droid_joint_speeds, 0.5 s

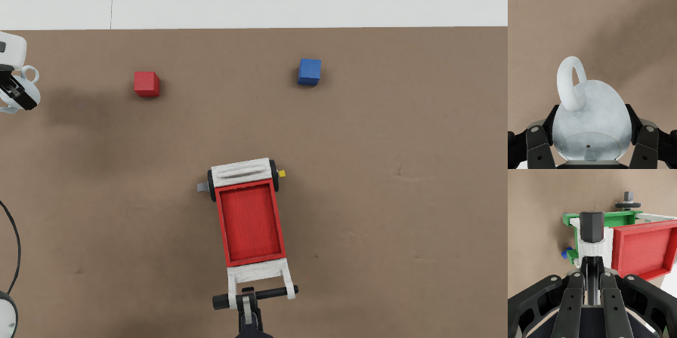R joints -7 -42 58 -131 21 126 -58, 302 12 255, 41 5 -91, 90 12 42, 14. L joints 9 48 -10 -54 16 95 49, 728 547 87, -15 15 -98, -72 -69 0, 73. Camera 454 0 873, 12 0 -99, -1 -100 0

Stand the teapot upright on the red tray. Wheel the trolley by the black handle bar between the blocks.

[0.00, 0.00, 0.00, 0.00, 0.00, -0.01, 0.00, 1.00, -0.01, 0.00, 0.02, 0.01, -0.02, -0.01, 0.01, 0.63]
